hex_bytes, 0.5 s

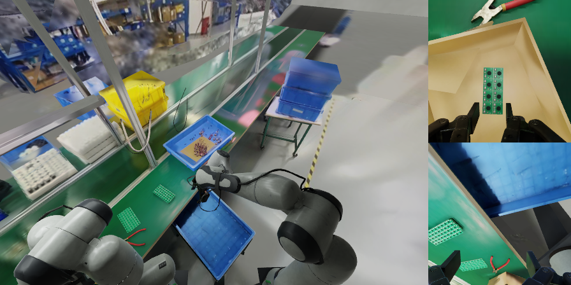R -101 946 448, -42 88 -21, 45 0 -89, 88. L -605 1149 135, 13 97 19, 84 0 -54, 40. Camera 1326, 1 73 68, 100 -1 0

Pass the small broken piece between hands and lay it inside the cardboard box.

80080080080080080000384C8016EE8048058048AC
